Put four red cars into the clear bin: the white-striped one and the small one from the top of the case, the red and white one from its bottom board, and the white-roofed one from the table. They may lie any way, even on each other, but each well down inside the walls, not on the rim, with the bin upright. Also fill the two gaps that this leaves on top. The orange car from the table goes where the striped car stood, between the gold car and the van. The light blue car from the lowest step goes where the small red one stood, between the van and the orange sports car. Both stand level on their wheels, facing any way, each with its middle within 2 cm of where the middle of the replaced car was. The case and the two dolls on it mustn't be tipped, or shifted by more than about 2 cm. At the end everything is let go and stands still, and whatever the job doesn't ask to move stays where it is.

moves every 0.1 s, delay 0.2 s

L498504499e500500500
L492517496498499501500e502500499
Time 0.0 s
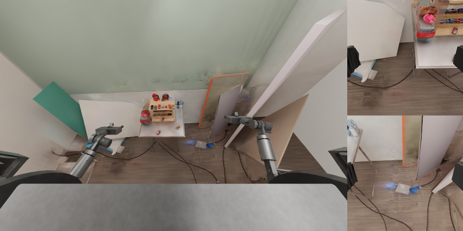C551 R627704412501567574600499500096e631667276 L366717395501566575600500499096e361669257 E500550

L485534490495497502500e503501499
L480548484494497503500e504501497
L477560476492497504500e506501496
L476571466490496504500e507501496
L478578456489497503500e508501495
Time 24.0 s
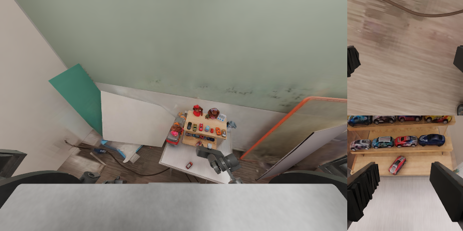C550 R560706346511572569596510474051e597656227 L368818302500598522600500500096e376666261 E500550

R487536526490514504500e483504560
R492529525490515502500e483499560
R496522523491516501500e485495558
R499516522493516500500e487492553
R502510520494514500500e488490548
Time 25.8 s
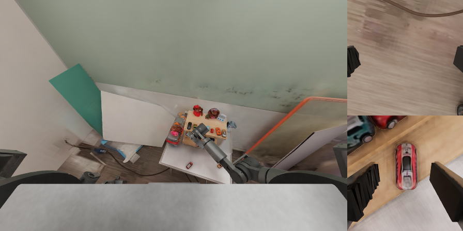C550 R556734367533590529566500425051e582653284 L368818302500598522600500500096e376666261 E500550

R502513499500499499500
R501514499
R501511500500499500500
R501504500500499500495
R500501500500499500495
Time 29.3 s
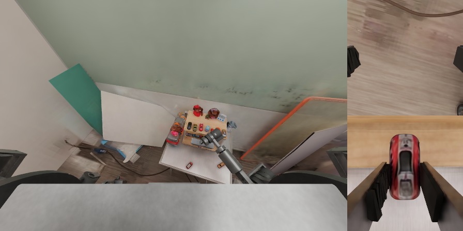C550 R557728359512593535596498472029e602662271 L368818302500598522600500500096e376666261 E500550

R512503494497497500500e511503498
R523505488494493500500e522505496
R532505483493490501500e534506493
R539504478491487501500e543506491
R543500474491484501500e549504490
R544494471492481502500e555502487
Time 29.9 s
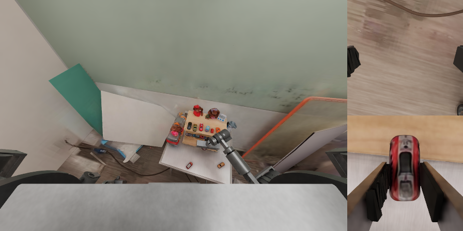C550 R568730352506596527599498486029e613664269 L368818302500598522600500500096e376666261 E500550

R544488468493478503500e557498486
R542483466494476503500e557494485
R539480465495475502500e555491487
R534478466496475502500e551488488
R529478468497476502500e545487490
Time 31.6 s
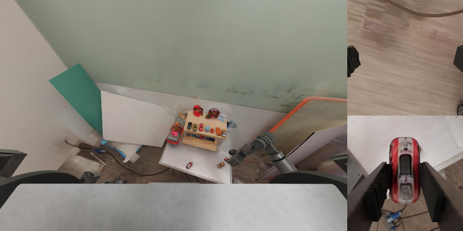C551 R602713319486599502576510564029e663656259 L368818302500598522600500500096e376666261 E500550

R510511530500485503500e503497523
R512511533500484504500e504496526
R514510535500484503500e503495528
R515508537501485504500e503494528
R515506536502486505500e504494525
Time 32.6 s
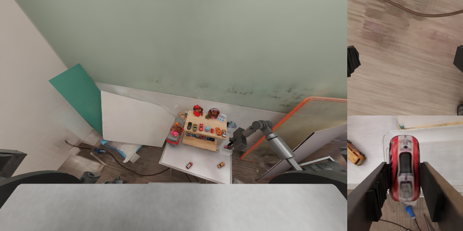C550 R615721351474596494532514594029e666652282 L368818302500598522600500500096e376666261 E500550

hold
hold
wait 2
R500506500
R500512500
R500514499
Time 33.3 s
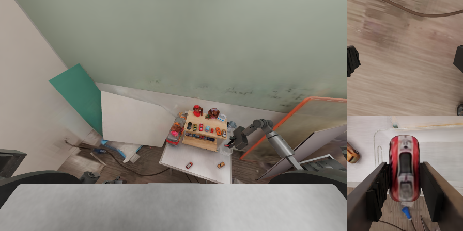C550 R616722353473596494529514595029e667651283 L368818302500598522600500500096e376666261 E500550

R500514500
R500514500
R499514499
R499511499
R500511500501500499500
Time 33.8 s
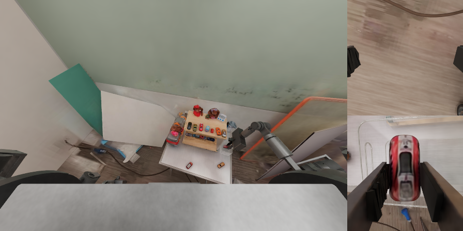C550 R616729354473596494529514595029e665652283 L368818302500598522600500500096e376666261 E500550

R500513500
R500514499
R500514499
R500514500
R500514500
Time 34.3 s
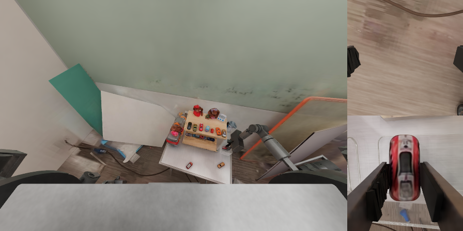C550 R616736354474596495529513595029e663653282 L368818302500598522600500500096e376666261 E500550

R499511500
R499505499500500500514
R500501499500500500509
hold
hold
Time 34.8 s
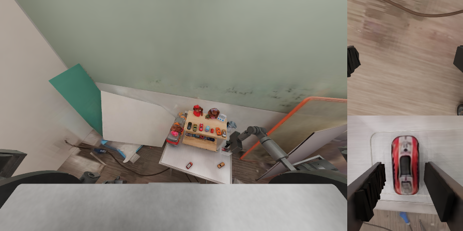C550 R616741354474596495529513595039e662654282 L368818302500598522600500500096e376666261 E500550

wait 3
R500476500
R500452500
R500448500
R499448500
R493450493502500501500
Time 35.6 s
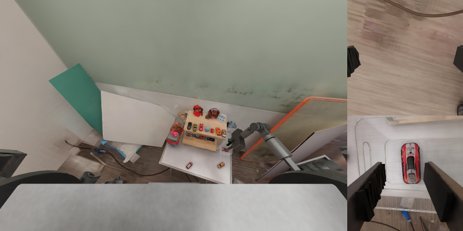C550 R616727353474596495529513595038e665652282 L368818302500598522600500500096e376666261 E500550

R488452486504500502500
R486453484504499501500
R485453484504499501500
R482453488504500502510
R480453493504500502510
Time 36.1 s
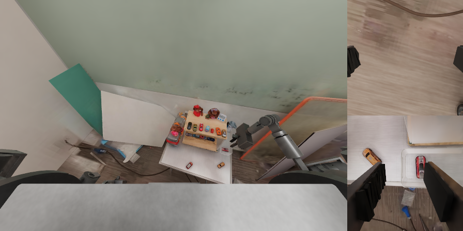C551 R610699347472596499529509595038e670649283 L368818302500598522600500500096e376666261 E500550

R478452500505499501521
R477452504505499501519
R475452505504499502523
R474452506504499502519
R485473505503500501500
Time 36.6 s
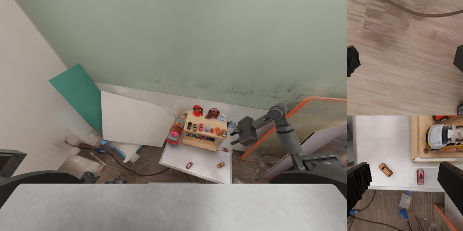C551 R599672344469595506528503596074e665649292 L368818302500598522600500500096e376666261 E500550

R496494503
hold
hold
hold
R495501506500500501500e495502501
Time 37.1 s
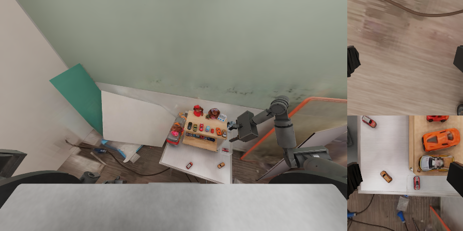C551 R594663346468594509527500596086e658648300 L368818302500598522600500500096e376666261 E500550

R480504520500501503500e479505507
R462508535500502504500e459507514
R448512544500502503500e444506519
R439513544e435502521
R437513538500499500500e434497519
R441511529500497498500e439493515
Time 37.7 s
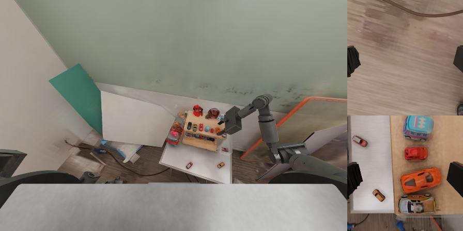C550 R576668363465593510531501595086e639650307 L368818302500598522600500500096e376666261 E500550

R451508519501496498500e451492511
R469504510501497499500e471495505
R489501502e489497503
R498500500
hold
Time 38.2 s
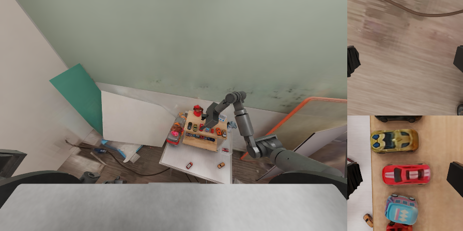C550 R552672375467594509527500596086e614647313 L368818302500598522600500500096e376666261 E500550

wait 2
R501506500
R501512501
R501514500499499499500
R502514500
R502514500500499500500
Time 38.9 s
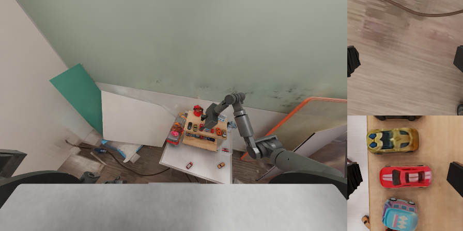C550 R552675375467594509526500596086e614648312 L368818302500598522600500500096e376666261 E500550

R502514500
R502512500500499500500
R501506499500499500495
R500502499500499500495
R500501500500500500493
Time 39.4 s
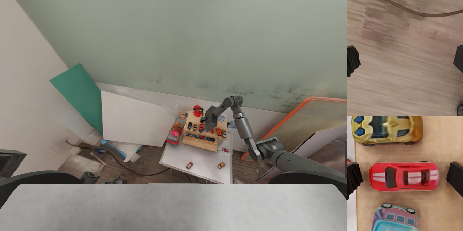C550 R553682375467594508525500597084e616649310 L368818302500598522600500500096e376666261 E500550

R500500500500500500493
R500500500500500500493
R500501500500500500493
R500500500500500500493
R500500500500500500493
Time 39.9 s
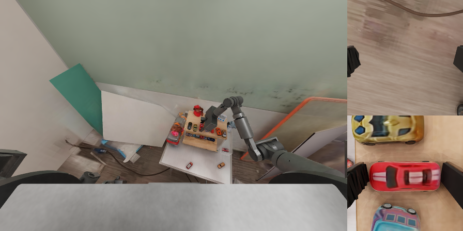C550 R553682375467594508524500597071e616650310 L368818302500598522600500500096e376666261 E500550

R500500500500500500493
R500500500500500500495
R500501500500500500506
R500499500
R500497500
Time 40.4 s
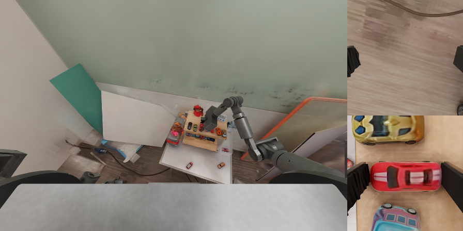C550 R553682375467594508524500597069e616649311 L368818302500598522600500500096e376666261 E500550

R501480501
R501463501
R511462503503501500500
R522466505506502500500
R529471504507503500500
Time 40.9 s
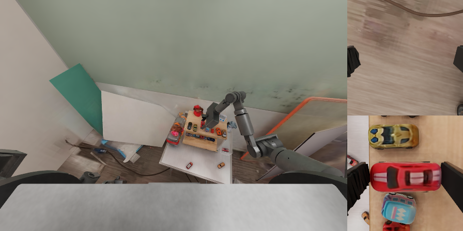C550 R554671375467594509524499597069e615647314 L368818302500598522600500500096e376666261 E500550

R531473502507503499500
R532474499507502499500
R532474498507502500500
R518486499504502500500
R504498500
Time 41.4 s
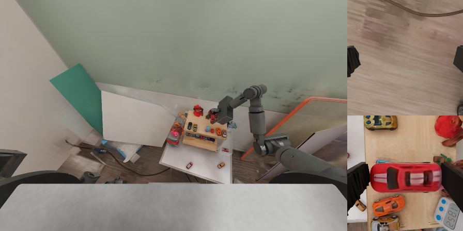C550 R570655376469592522528486595069e624645316 L368818302500598522600500500096e376666261 E500550

hold
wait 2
R509508500e511504495
R534527497498499502500e538510480
R564544492496498503500e568513462
R585546488497499502500e585506451
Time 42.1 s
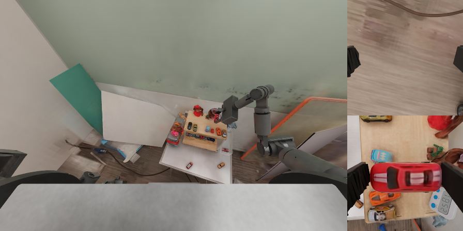C550 R577656376468591524529485595069e632646313 L368818302500598522600500500096e376666261 E500550

R589536485e587495449
R577521486499500500500e573486456
R550509491e545487472
R520504496e517495488
R504502499
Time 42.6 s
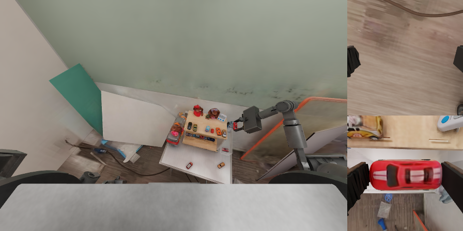C550 R616673369464591521528489595069e669646292 L368818302500598522600500500096e376666261 E500550

hold
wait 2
R498505504501500501500e500502498
R495520513e496504498
R493540522500501502500e492506499
R493557527e490508499
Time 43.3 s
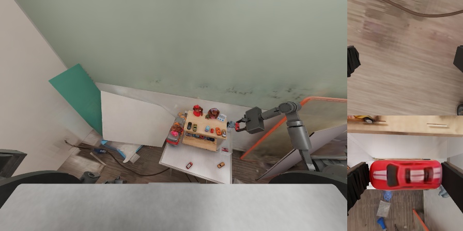C550 R618676371463590522528488595069e673645289 L368818302500598522600500500096e376666261 E500550

R497569525501501499500e488508499
R501573519501501497500e488509498
R505570511500501496500e489508499
R506556507501500495500e491506499
R504534502501499497500e494504500
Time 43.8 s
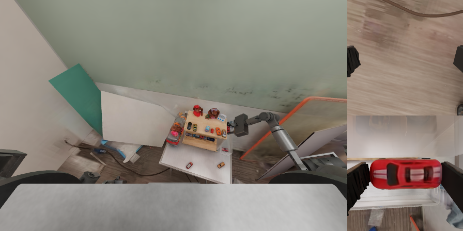C550 R618710384465590525530486594069e667649289 L368818302500598522600500500096e376666261 E500550

R501512499e498501500
R500502499
hold
hold
hold
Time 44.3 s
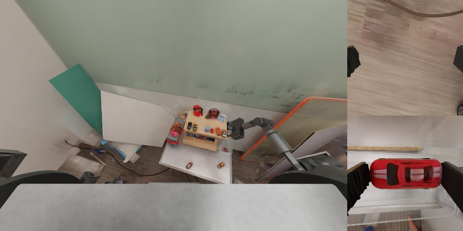C550 R619722385468591525529484594069e665650288 L368818302500598522600500500096e376666261 E500550

R500507500
R500513500
R500514500
R500513500499500499500
R499513499
R499514500
R500511500
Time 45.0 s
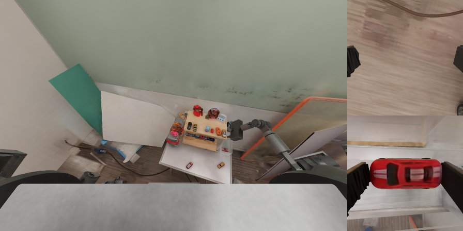C550 R619728385469592525529484594069e663651289 L368818302500598522600500500096e376666261 E500550

R499511500
R499513500
R500513500
R500514500
R499514499
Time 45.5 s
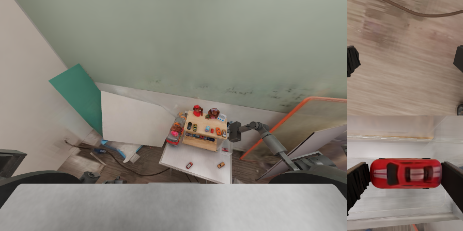C550 R619735385469592525529484594069e661652289 L368818302500598522600500500096e376666261 E500550

R499513499
R500511500
R499505500500501500514
R499501500500501500509
hold
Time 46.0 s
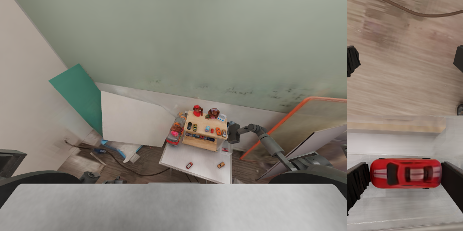C550 R619742385469592525529484594074e658653289 L368818302500598522600500500096e376666261 E500550

hold
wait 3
R500478500
R500456500
R502452501
R501453501
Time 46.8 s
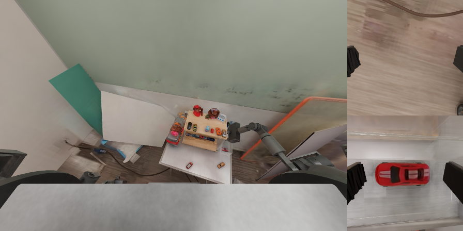C550 R619735385469592525530485594078e660652289 L368818302500598522600500500096e376666261 E500550

R498454494499500500500
R496454487497499500500
R496455484496499500500
R495456483497500500500
R491456485497500500500
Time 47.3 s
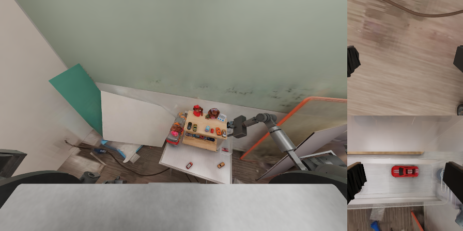C550 R617709381469593521529488595078e668648290 L368818302500598522600500500096e376666261 E500550

R489456487496499501500
R486455490496499501495
R483455492497499500495
R481455493497499500493
R481456493496500501493
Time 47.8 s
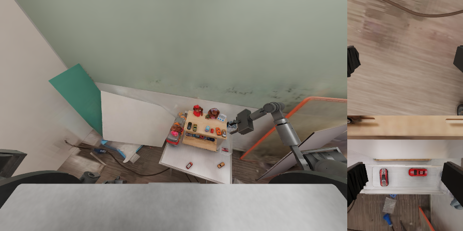C550 R611684372468594513528496596074e668645297 L368818302500598522600500500096e376666261 E500550

R489475498498500501493
R497494502501500500493
hold
hold
hold
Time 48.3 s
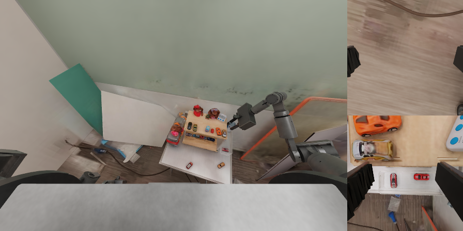C550 R605670370468594509527500596062e663642306 L368818302500598522600500500096e376666261 E500550

hold
R490503499e492503502
R466507498e471511506
R440508496e448516509
R427504493e437516509
R432500492e442511506
R454498493e461506503
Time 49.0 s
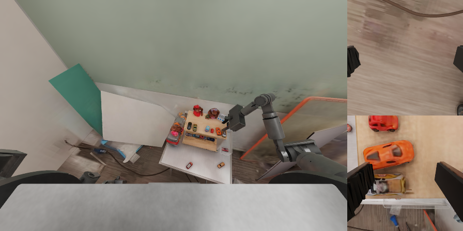C550 R587673369468594509528500596061e650647308 L368818302500598522600500500096e376666261 E500550

R482498497e485503500
R497500500
hold
hold
hold
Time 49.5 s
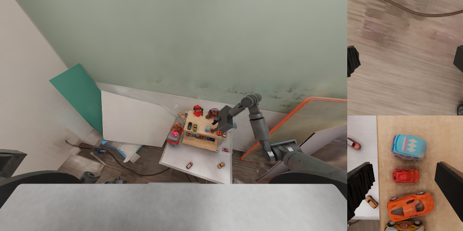C550 R572672367468594509527500596061e634650309 L368818302500598522600500500096e376666261 E500550

R501506500
R501512500
R501514499
R502514499
R502514500
R502514500500500501500
R501511499
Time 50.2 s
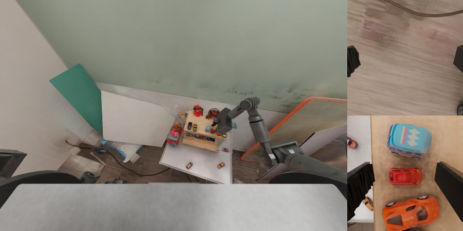C550 R572678367468594510527500596061e636651306 L368818302500598522600500500096e376666261 E500550

R501505499500500500495
R500501500500500500495
R500501500500500500493
R500500500500500500493
R500500500500500500493
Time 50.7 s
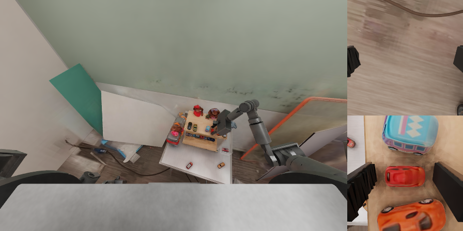C550 R573682367467594510527500596055e637652304 L368818302500598522600500500096e376666261 E500550

R500500500500500500493
R500500500500500500493
R500500500500500500493
R500500500500500500493
R500501500500500500493
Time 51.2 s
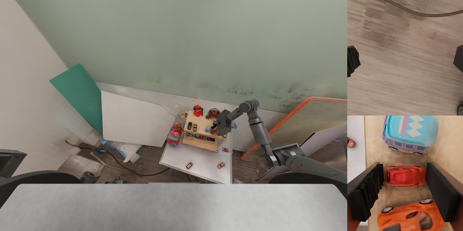C550 R573682367467594510527500596041e637652304 L368818302500598522600500500096e376666261 E500550

R500501500500500500493
R500500500500500500495
R500500500500500500495
R500499500500500500506
R500498500
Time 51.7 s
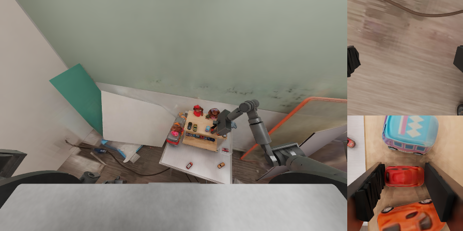C550 R573682367467594510527500596039e637652304 L368818302500598522600500500096e376666261 E500550

R500482500
R500467500
R507467502501501500500
R514470503501502500500
R509484502
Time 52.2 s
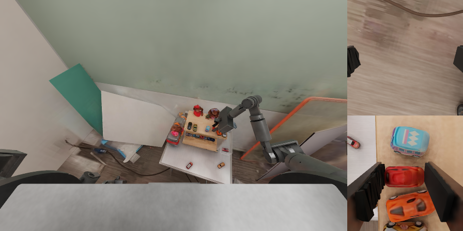C550 R574673366467594509527500596039e636650308 L368818302500598522600500500096e376666261 E500550

R502497502
hold
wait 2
R520507505501500503500e520503489
R569517516505502509500e563504464
R609514523510504510500e592496446
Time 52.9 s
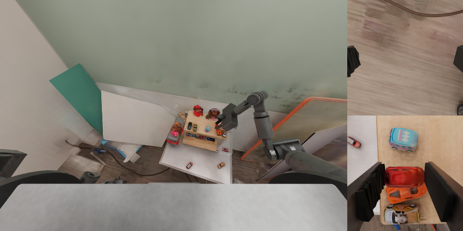C550 R578667368466593511528499596039e640648309 L368818302500598522600500500096e376666261 E500550

R595503517510504504500e573489457
R543500505504503500500e530493481
R508501500
hold
hold
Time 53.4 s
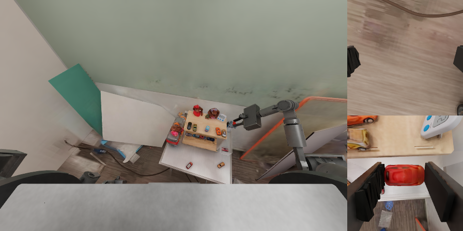C550 R613670375457587524533490594039e668647292 L368818302500598522600500500096e376666261 E500550

hold
R499515500499499500500e500502497
R497552500496499498500e500505490
R498591493492499495500e500508484
R505612481490498493500e500509481
R513606473492498492500e501507482
R512570476495498494500e501505487
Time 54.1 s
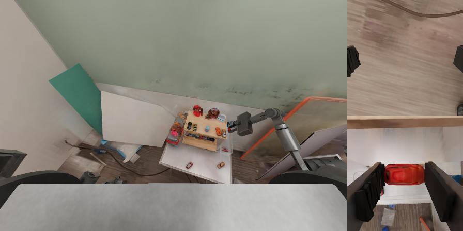C550 R613699374461591517532496595039e668648288 L368818302500598522600500500096e376666261 E500550

R505526488497499497500e500502496
R501504498
hold
hold
hold
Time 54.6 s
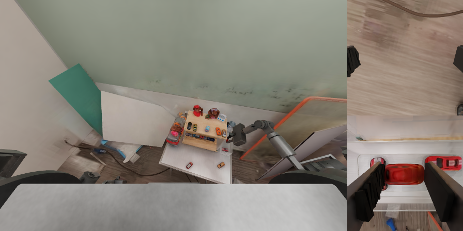C550 R617723367468594510530500595039e668650283 L368818302500598522600500500096e376666261 E500550

R500506500
R500512500
R499514500
R499514500
R500514500
R500514500501499500500
R499511499
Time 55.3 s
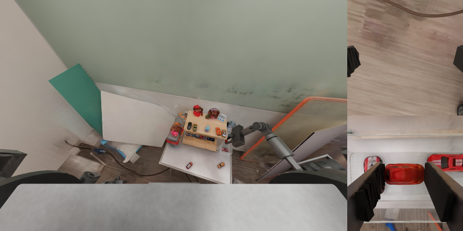C550 R617730367468594510530500595038e666651283 L368818302500598522600500500096e376666261 E500550

R500511499
R500513500
R499513500
R499513500
R500514500
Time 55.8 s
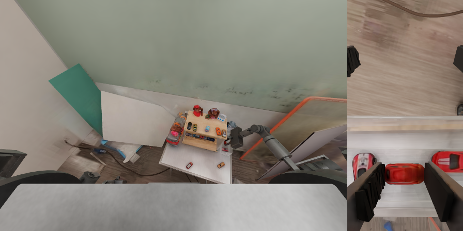C550 R617736367468594511529499596038e664652283 L368818302500598522600500500096e376666261 E500550

R500514500
R499511500
R499504500500500501514
R500500500500500501509
hold
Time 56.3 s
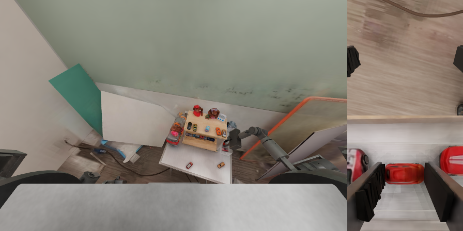C550 R617743367468594511529499596043e662653283 L368818302500598522600500500096e376666261 E500550

hold
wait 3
R500479500
R500457500
R502452500
R502452500
